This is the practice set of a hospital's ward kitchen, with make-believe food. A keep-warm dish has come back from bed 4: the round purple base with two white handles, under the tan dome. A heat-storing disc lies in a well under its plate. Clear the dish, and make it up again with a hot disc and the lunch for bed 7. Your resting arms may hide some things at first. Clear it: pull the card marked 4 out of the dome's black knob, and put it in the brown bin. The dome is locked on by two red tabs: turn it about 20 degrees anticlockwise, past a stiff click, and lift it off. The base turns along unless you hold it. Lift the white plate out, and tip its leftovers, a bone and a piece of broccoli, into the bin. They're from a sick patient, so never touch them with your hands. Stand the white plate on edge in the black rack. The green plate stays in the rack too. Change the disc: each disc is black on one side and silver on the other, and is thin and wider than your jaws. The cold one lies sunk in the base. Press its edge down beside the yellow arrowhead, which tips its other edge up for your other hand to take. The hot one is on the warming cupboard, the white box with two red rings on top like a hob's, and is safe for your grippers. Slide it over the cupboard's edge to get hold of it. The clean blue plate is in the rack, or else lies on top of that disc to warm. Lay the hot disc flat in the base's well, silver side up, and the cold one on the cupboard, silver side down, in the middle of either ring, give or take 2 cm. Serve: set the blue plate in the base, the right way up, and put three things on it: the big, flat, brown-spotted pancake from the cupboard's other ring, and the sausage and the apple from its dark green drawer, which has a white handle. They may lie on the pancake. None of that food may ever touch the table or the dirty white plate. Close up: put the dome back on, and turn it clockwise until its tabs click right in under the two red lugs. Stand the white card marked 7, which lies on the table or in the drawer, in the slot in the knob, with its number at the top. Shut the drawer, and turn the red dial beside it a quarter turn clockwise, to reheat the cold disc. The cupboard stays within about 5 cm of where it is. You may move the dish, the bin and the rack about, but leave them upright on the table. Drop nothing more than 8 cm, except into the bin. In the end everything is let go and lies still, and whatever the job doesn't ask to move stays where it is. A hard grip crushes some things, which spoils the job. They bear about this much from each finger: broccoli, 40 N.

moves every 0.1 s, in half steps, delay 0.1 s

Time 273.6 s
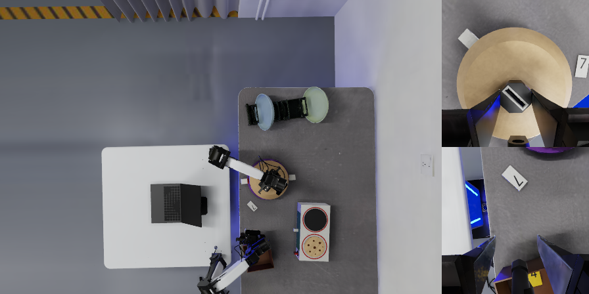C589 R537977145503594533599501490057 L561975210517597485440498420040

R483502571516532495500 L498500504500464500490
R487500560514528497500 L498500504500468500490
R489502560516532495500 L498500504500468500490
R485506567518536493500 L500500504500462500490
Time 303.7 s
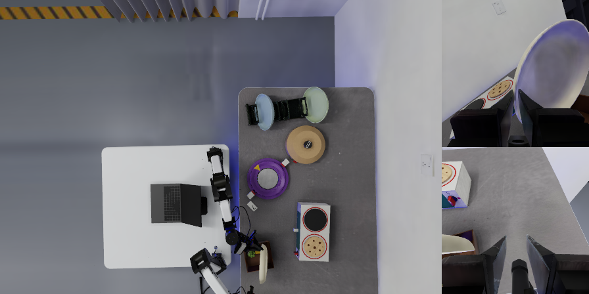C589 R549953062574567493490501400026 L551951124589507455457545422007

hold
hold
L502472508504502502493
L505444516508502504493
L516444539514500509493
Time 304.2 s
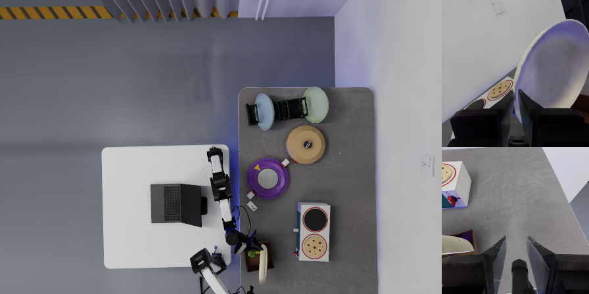C589 R549953062574567493490501400026 L551949125588508454456546423007

L523466559524500511493
L525492563529498513493
L523496565527500513493
L521496567524500511493
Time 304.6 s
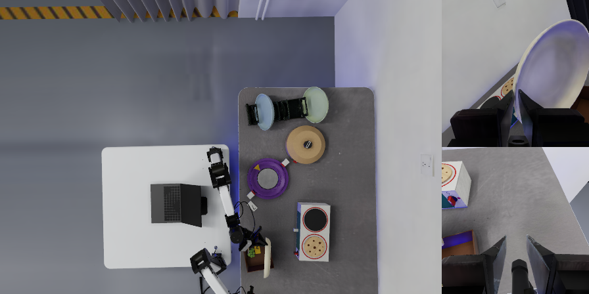C589 R549953062574567493490501400026 L556941137588521457453553430007

L523492571524500511493
L516496549516500507493
L516498549516502507493
L519496559518502507493
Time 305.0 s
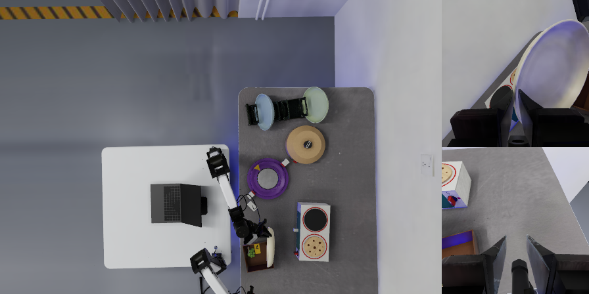C589 R549953062574567493490501400026 L559939147586530459449558436007

L527492573520500509493
L518496551514500505493
L514500549516502507493
L517496559518502507493
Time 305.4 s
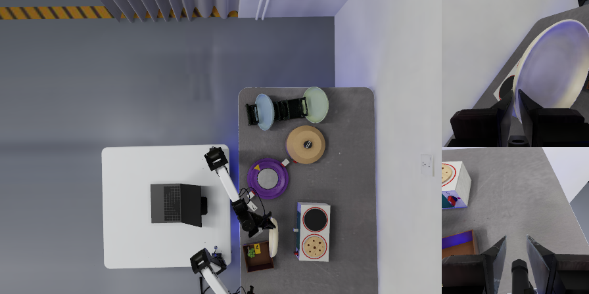C589 R549953062574567493490501400026 L564938158585537462447561442007

L527490575518500507493
L516492549512500505493
L514496547512502505493
L517496559514504507493
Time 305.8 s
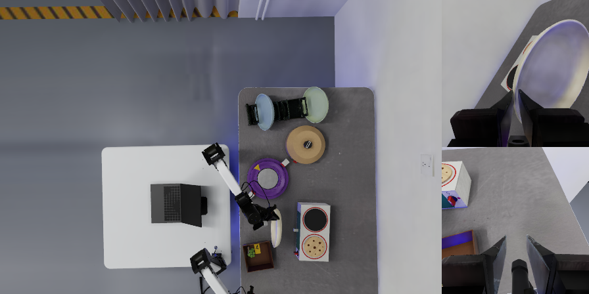C589 R549953062574567493490501400026 L568937169583544466444564447007

L527490575516500507493
L514494549512502505493
L512496547512502505493
L518496557514504507493
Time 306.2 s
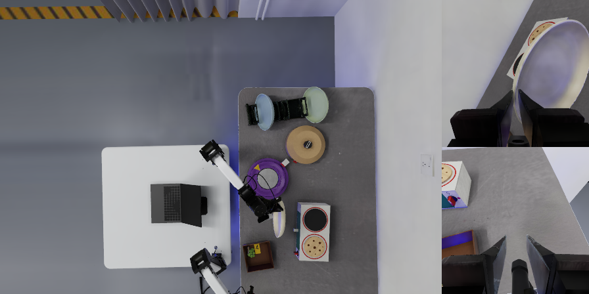C589 R549953062574567493490501400026 L572936180582548470443566451007

L525492575516500505493
L514494549512502505493
L512496547512504505493
L516496557514504507493
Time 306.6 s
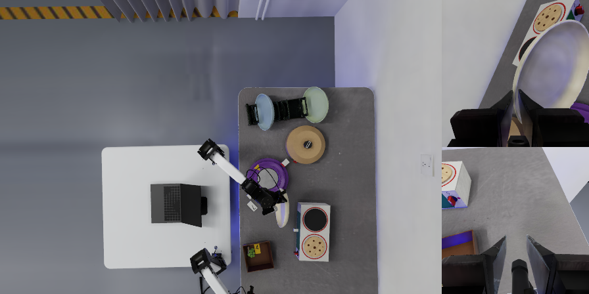C589 R549953062574567493490501400026 L576935191580553474441568456007

L521494573516502507493
L512494547510502504493
L510498544510504504493
L516496555512504507493
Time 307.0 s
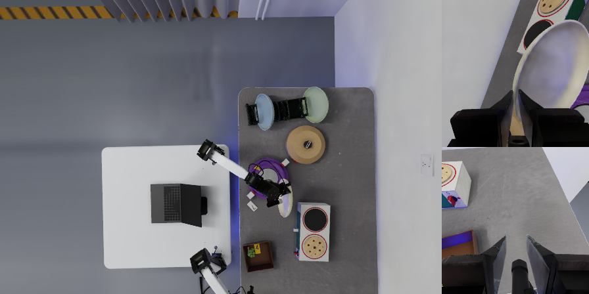C589 R549953062574567493490501400026 L581935203578558478438568462007

L521494571516502507493
L510498544512504505493
L510502544512504507493
L516500555512504507493
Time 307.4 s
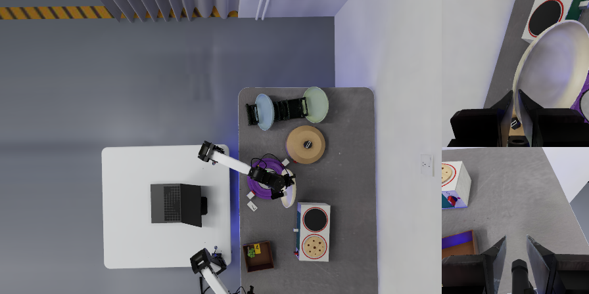C589 R549953062574567493490501400026 L585934213577562483437569466007

L521498571516502507493
L510500544512504507493
L510500542510504506493
L514500555512504507493
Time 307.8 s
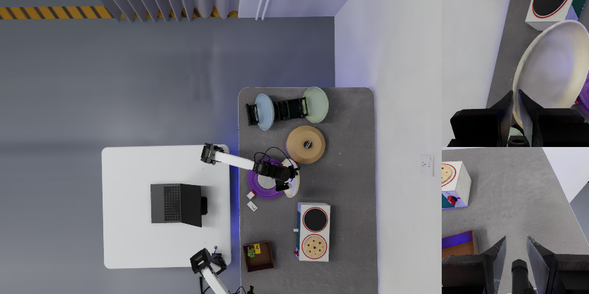C589 R549953062574567493490501400026 L589933225574566488434570472007

L519498571516502509493
L508500544512504507493
L508502542510506506493
L514500555512506509493
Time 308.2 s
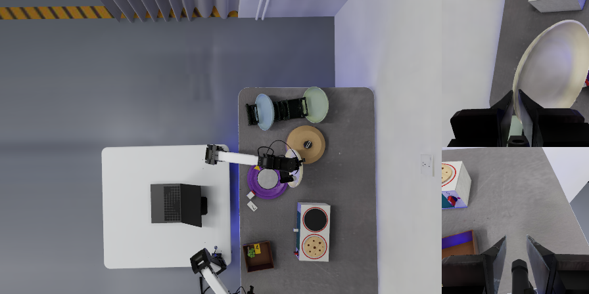C589 R549953062574567493490501400026 L593933236573568494432570476007

L517500571516502509493
L506504542512504507493
L506504540512504509493
L514500555514504509493
